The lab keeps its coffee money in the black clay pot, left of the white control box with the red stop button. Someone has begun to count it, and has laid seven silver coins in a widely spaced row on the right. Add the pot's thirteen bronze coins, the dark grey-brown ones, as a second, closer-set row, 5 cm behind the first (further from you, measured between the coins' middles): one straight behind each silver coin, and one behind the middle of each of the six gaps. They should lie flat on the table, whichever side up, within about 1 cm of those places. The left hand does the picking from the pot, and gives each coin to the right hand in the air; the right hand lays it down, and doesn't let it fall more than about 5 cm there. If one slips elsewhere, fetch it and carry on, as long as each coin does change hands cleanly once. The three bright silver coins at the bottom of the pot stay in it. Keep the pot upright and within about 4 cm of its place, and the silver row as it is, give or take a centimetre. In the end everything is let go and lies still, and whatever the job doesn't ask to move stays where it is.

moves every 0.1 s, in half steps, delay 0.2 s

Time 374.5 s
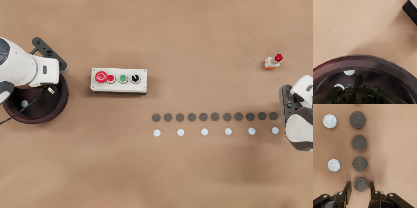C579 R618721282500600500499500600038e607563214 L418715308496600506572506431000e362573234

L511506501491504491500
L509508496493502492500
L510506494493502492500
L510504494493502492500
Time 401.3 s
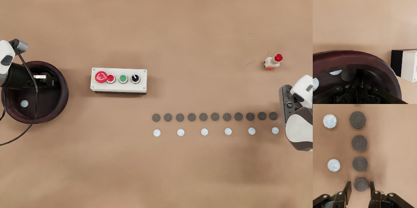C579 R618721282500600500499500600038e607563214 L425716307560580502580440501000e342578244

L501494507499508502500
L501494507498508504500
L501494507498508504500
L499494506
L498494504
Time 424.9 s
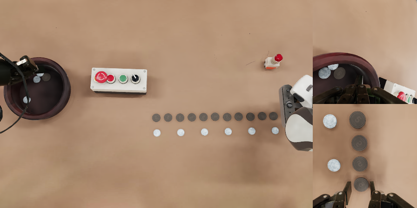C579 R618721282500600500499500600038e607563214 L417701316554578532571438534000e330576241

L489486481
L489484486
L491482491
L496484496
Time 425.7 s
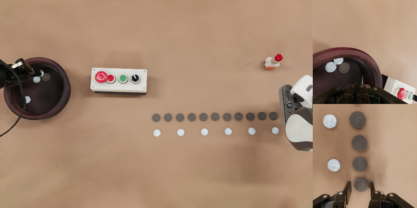C579 R618721282500600500499500600038e607563214 L415699313553579531571439536000e332572236

L503504504
L503504504
L503504504
L504504502
L504504502
L504504502
L504504502
L503504504
L503502504
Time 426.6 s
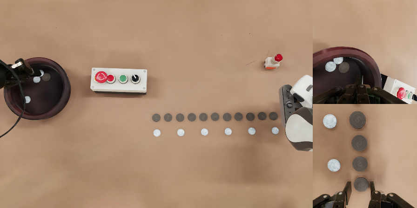C579 R618721282500600500499500600038e607563214 L415699313553579531571439536000e332572235

L502500505
L501498507
L503496508
L501496507
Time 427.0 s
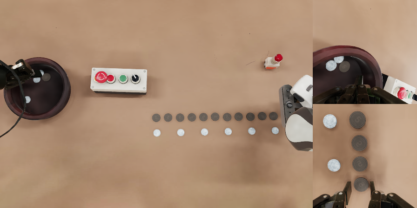C579 R618721282500600500499500600038e607563214 L415700313553579530570439537000e331572236

L500498504
hold
hold
hold
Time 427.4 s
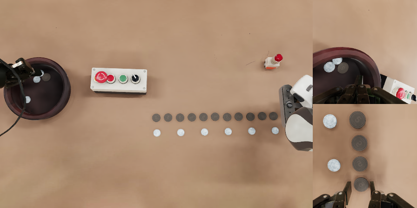C579 R618721282500600500499500600038e607563214 L415699313553579531570438536000e331572236

L499496497496506507538
L497490496491512513538
L497482492487516521537
L492464489487516527526
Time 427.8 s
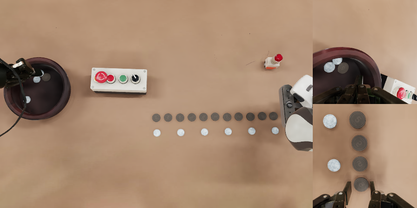C579 R618721282500600500499500600038e607563214 L416701313554579529571439535006e333572236

L489450481487516527514
L486450475487516527500
L479460470484516528500
L476470468482514527500
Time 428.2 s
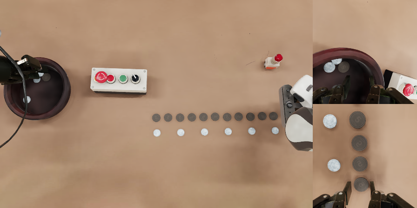C579 R618721282500600500499500600038e607563214 L417700313548586518580449530038e344567229

L476476468482514527500
L478480469482514527500
L479482467482516527500
L479482467481516529500
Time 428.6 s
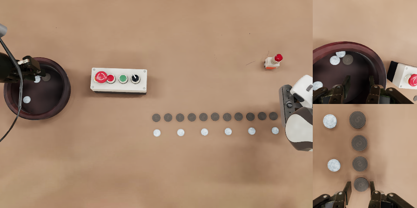C579 R618721282500600500499500600038e607563214 L416697310539592508588460524038e347565224

L476482468483514529500
L475484470483514529500
L476486472483514529500
L475490474483514529500
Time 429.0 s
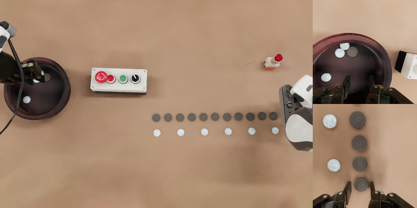C579 R618721282500600500499500600038e607563214 L416696305528596495595473516038e348565224

L477496479485514530500
L478502482485514530500
L480508486482514531500
L480510490482514531500
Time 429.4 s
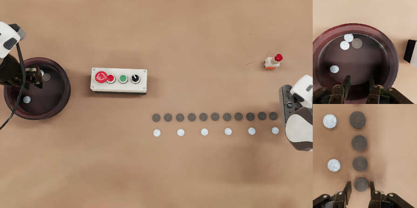C579 R618721282500600500499500600038e607563214 L414695300516598486599485507038e349565225

L481512497487510527500
L481514502492504521500
L480508504496498516500
L476502504497496514500
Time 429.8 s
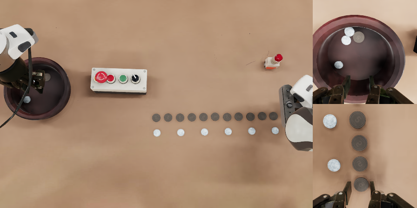C579 R618721282500600500499500600038e607563214 L415697298506598479600494499038e351568229

L476494504500496513500
L476490504500496513500
L476490504500496513500
L477490502500496513500
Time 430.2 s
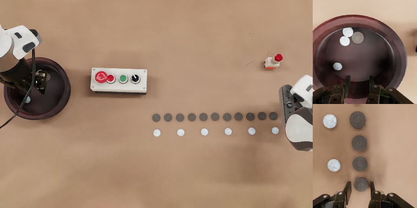C579 R618721282500600500499500600038e607563214 L415699298506597478600494499038e352569231

L481492502501496512500
L488492501501498507500
L494494499
L495496497
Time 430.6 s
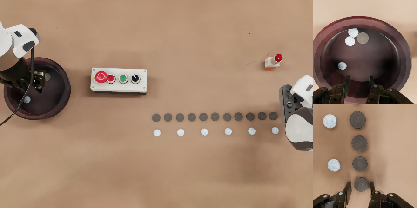C579 R618721282500600500499500600038e607563214 L413698299501597478600499500038e352569231

L495496497
L495498497
L496498498
L497498496
L497500496
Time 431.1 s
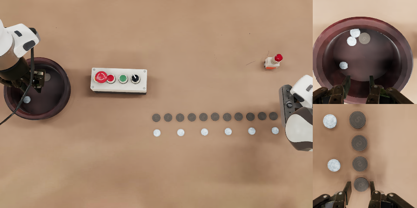C579 R618721282500600500499500600038e607563214 L412698299500597478600500501038e352569231

L497500496
L497502496
L498502495
L497502496
hold
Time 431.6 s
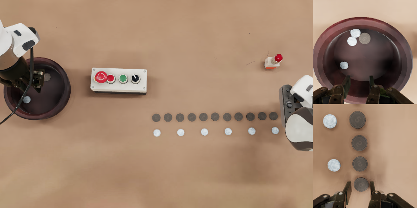C579 R618721282500600500499500600038e607563214 L412698299500597478600500501038e352569231

hold
hold
hold
hold
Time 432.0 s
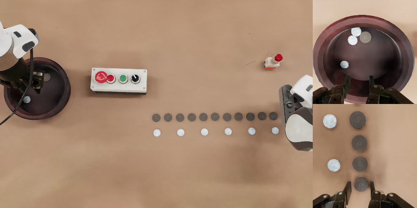C579 R618721282500600500499500600038e607563214 L412698298500597478600500501038e352569231

hold
L500514522508512497465
L497528541515524496465
L497542550521536493465
L498552548522540491480
L501560538522542491494
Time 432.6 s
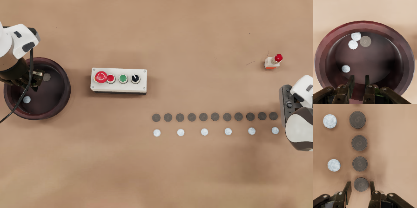C579 R618721282500600500499500600038e607563214 L411699302498599484600500492008e352569231

L503564530521544493500
L505564521516536495500
L506560514512526495500
L508554511507518495497
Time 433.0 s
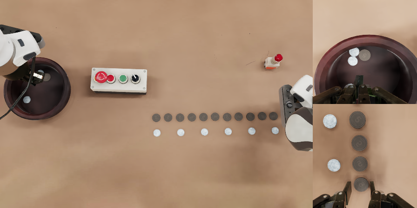C579 R618721282500600500499500600038e607563214 L410705307499600495597500474003e352570232

L508548511504514496497
L508538511504510497497
L510532512501506498500
L511530510
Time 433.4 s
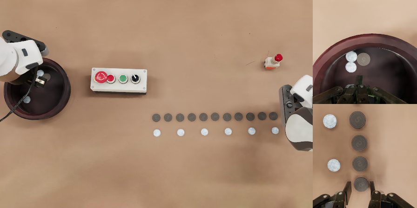C579 R618721282500600500499500600038e607563214 L410711307500600500594500465000e352571234

L511526510
L513526511
L513524511
L513522509
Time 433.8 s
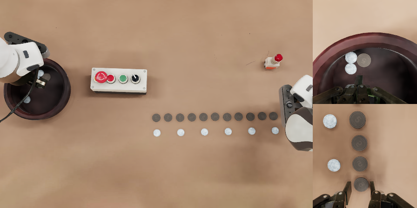C579 R618721282500600500499500600038e607563214 L409713307500600500593500464000e352572235

L515522510
L515520510
L514520512
L513520511
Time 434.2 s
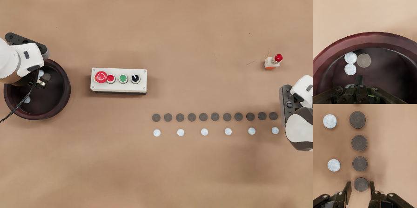C579 R618721282500600500499500600038e607563214 L409714307500600500593500464000e352572236

L513520511
L513522511
L514522512
L513520509
L513516511
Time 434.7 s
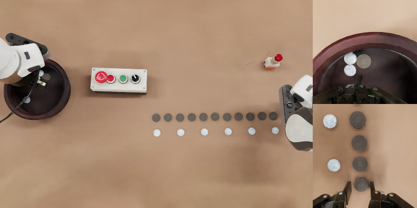C579 R618721282500600500499500600038e607563214 L409715307500600500593500464000e352573236

L512512513
L512510513
L512508513
L510508512
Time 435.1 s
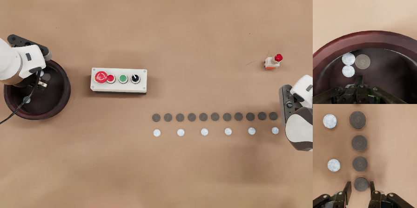C579 R618721282500600500499500600038e607563214 L410716307500600500593500463000e353574237

L507508508
L504506504
L502504501
L500504500
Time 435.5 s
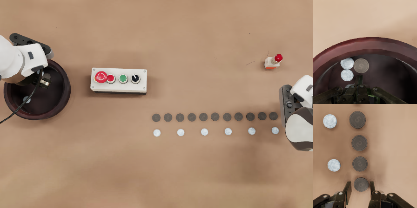C579 R618721282500600500499500600038e607563214 L411717308501600500593499463000e353574238

L499504497
L499504497
L499504497
L499504497
L499504497
L499504497
L499504497
L499504497
L499504497500500500534
L499504497500500500534
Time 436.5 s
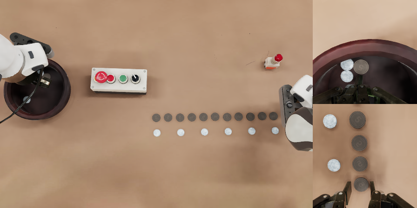C579 R618721282500600500499500600038e607563214 L411717309501600500593499463000e353575238

L499504497500500500534
L504506493498500499522
L506506492498500499510
L500504496
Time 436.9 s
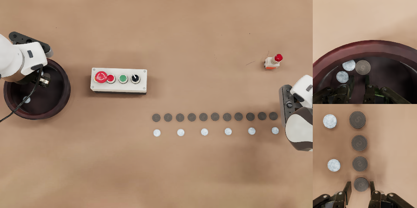C579 R618721282500600500499500600038e607563214 L411717309500600501593500463034e353575238

L500504496
L500504496
L500504496
L500504496
L500504496
L500504496
L500504496
L500504496
L500504496
L500504496
L500504496
L500504496
L500504496
L500504496
L500504496
L500504496
L500504496
L500504496
L500504496
L500504496
L500504496
L501492494
L501480494
L502466492
L500452491
L502446492501492498500
L501440494504482497500
L499440497505472498500
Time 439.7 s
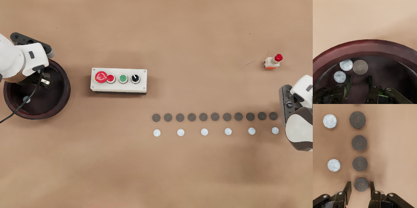C579 R618721282500600500499500600038e607563214 L412717309500600501593500463034e354574238

L500444500508468497500
L501450498510464498500
L503458499510464498500
L499466502512464499500
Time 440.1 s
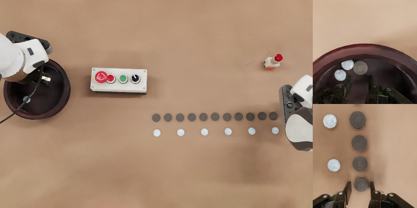C579 R618721282500600500499500600038e607563214 L413714310501600503597500477034e354574237

L497470505512464499500
L494476508514464498500
L493480510516466499500
L491486509513476500500
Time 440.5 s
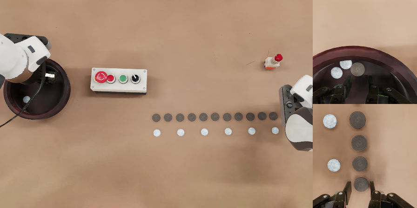C579 R618721282500600500499500600038e607563214 L415714310501600506600499494034e356574236

L492488507509484500500
L492490507506492501500
L491488509504496500500
L491488509
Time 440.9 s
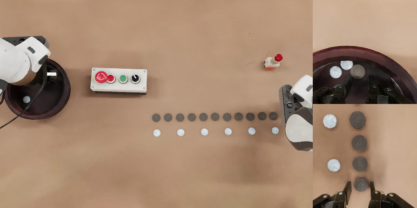C579 R618721282500600500499500600038e607563214 L415716311500599511600499506034e358574236

L493486510
L493486510
L493488510
L493490510
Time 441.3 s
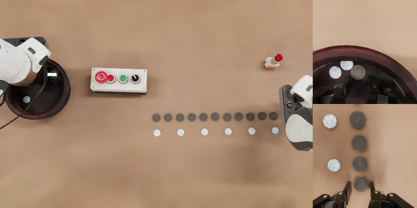C579 R618721282500600500499500600038e607563214 L415717311500599511600499507034e358574237

L493492510
L493492510
L493494510
L493494510
L493494510
L493494510
L493494510
L493494510
L493494510
L493494510
L493494510
L493494510
L493494510
L493494510
L493494510
L493494510
L494488508500502500500
L492480507496506500500
L493474505489510499500
L492468503485514499500
L493462501482516500500
L496456500481516497500
L500462500486512497500
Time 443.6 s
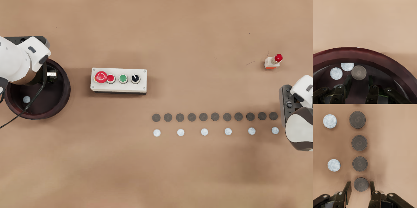C579 R618721282500600500499500600038e607563214 L414716311499600507600501502034e358575237

L504470502488508496500
L504478500493504496500
L504484500493504496500
L504484500493502496500
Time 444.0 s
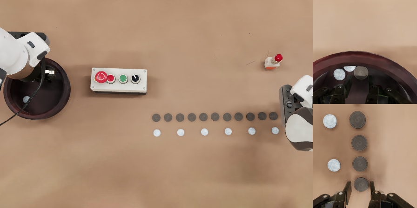C579 R618721282500600500499500600038e607563214 L413715312499600503600501499034e356575238

L504482502496502496500
L504480502496502496500
L503476504496502496500
L501478503496502496500
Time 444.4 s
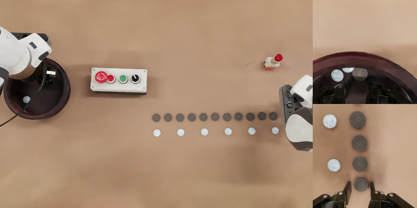C579 R618721282500600500499500600038e607563214 L414717312499600502600501498034e357576239

L503478504496502496500
L503478504496502496500
L501478503496502496500
L501478503496502496500
L501480503
L500482500
L499486497
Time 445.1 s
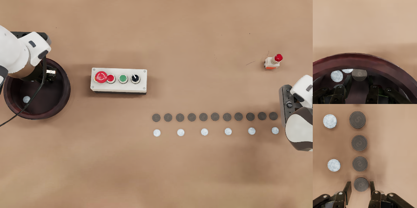C579 R618721282500600500499500600038e607563214 L414716312501600501600499498034e356576239

L498490495
L498492495
L496492496
L496494496
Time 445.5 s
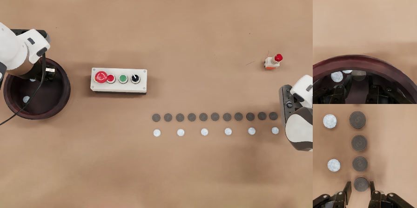C579 R618721282500600500499500600038e607563214 L414715312502600500600498498034e355576239

L496496496
L496498496
L496500494
L496502494
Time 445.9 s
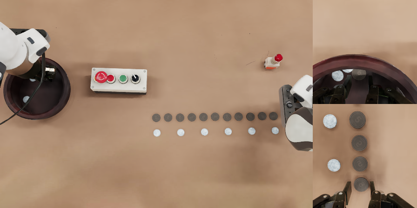C579 R618721282500600500499500600038e607563214 L414714313501600500600499498034e355575239

L498502495
hold
hold
hold
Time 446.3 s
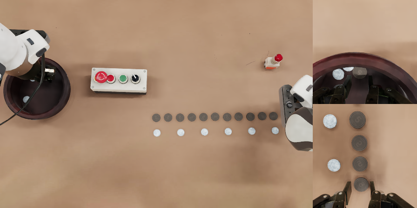C579 R618721282500600500499500600038e607563214 L414714312501600500600499497034e355575239

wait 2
L501504503
L500506504
L500508504
L500510504
L500512504
L502514505
L502514505
L503514508
L503516508
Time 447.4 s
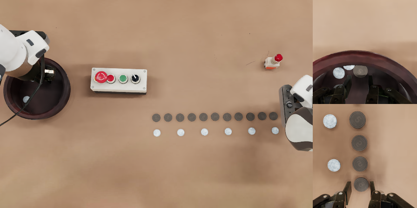C579 R618721282500600500499500600038e607563214 L413715311501600499600499497034e355575238

L503516508
L504516509
L504516509
L504518509
L504518509
L504520509
L506520510
L506520510
L506520510
L506520510
L506520510
L506518510
L504512509
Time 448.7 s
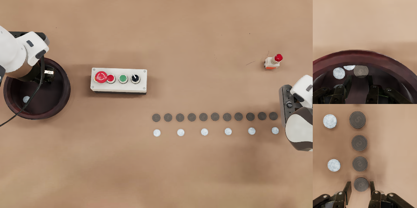C579 R618721282500600500499500600038e607563214 L413716311501600500600499498034e356575239

L504506509
L503504508
L503504508
L501504507
L501504507
